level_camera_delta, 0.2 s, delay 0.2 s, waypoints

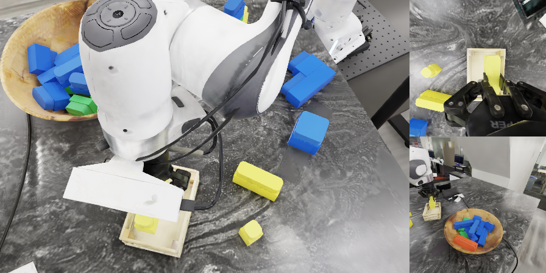R -91 558 167, -4 98 -19, -98 1 22, 26. Camera 685, 0 89 45, 100 0 0

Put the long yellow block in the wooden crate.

R485545490499499501474
